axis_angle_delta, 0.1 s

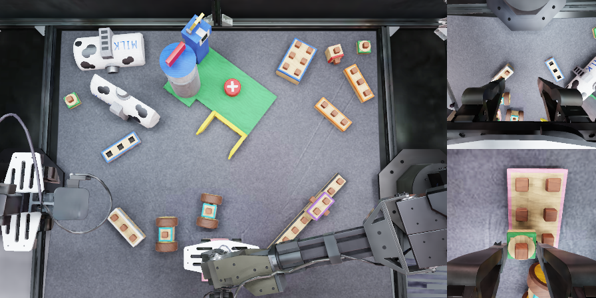R -127 -5 38, 0 0 -100, -1 100 0, 30. L -12 306 201, -1 -4 -100, 100 0 -1, 53. Camera 2 -9 844, 12 0 -99, 0 -100 0

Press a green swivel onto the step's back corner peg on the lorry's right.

right position: 0.3 -0.1 -0.2; rotation: -0.64 -0.16 -0.75 0.6; gripper: 0.0
left position: 0.2 0.0 -0.5; rotation: 0.95 -0.30 0.07 1.6; gripper: 5.4
